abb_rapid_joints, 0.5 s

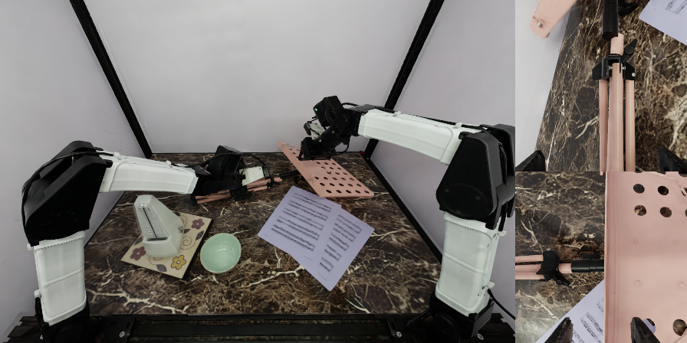R joints 27 115 106 -46 -2 13, 470 -173 176, 48 27 -83, 24 -96 -17, 47. L joints -43 116 78 2 -10 47, 427 39 108, 69 -41 -59, -71 -25 -65, 85. Camera -86 1 580, 76 1 -65, 0 -100 -1
T_ROB_R: MoveAbsJ [27.3,114.6,105.5,-46.5,-2.0,13.5], vmax, fine, tool0;
T_ROB_R: g_MoveTo 46.6;
T_ROB_L: MoveAbsJ [-43.0,116.2,77.7,1.6,-10.0,47.3], vmax, fine, tool0;
T_ROB_L: g_MoveTo 84.8;

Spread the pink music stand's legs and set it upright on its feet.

T_ROB_R: g_MoveTo 46.1;
T_ROB_L: MoveAbsJ [-42.4,117.4,78.5,-1.7,-5.5,47.5], vmax, fine, tool0;
T_ROB_L: g_MoveTo 85.4;
